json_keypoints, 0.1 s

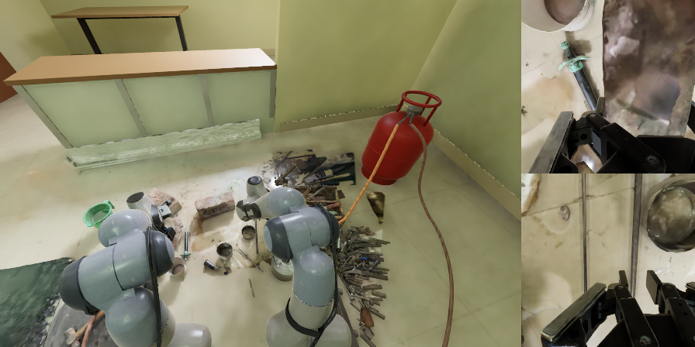R 582 -83 68, 3 -1 -100, 1 100 -1, 28. L 469 408 111, -2 -1 -100, 20 98 -2, 83. Camera -85 -66 1115, 70 -4 -71, -7 -100 -1
{"right": {"points": [579.0, -81.9, 188.1, 582.0, -107.3, 68.4, 582.4, -58.8, 67.9]}, "left": {"points": [470.9, 410.1, 230.8, 479.1, 459.1, 109.9, 458.4, 357.8, 111.7]}}

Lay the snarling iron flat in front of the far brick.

{"right": {"points": [585.0, -77.0, 174.3, 584.6, -101.8, 54.4, 585.4, -53.1, 54.2]}, "left": {"points": [489.9, 421.9, 243.5, 503.7, 450.7, 123.5, 490.0, 388.8, 123.8]}}
